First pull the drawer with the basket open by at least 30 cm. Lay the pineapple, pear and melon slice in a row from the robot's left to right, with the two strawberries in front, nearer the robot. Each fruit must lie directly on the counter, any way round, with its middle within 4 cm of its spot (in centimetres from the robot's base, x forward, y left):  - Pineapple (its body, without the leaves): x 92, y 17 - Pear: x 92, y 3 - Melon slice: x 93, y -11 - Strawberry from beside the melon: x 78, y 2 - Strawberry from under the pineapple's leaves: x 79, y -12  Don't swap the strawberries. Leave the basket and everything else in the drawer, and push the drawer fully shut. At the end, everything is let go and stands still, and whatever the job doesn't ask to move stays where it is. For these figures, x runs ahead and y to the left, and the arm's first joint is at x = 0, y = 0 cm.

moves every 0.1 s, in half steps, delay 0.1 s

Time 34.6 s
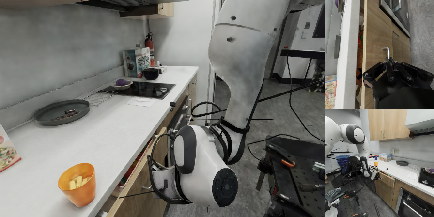C526 R490620355455564562566571476009e568474331

R626498454496502490492
R609498459495502491492
R614498457495502491492
R616498456495502491492
R624498453494502489492
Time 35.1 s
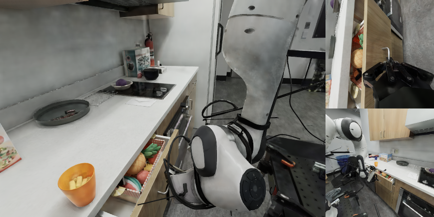C526 R504621350459568561571566474009e572469330

R609498459495502491492
R612498456495500491492
R615498455495500491492
R623498452493502491492
R607498458495502491492
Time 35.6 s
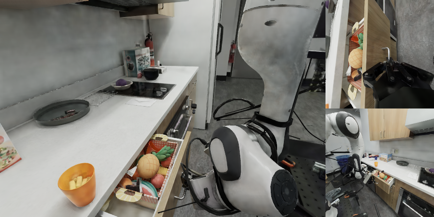C526 R518621345463571559575561473009e575464328

R610498456493502491492
R615498455493500491492
R617498454493500491492
R605498458492500492492
R600498460492502492492
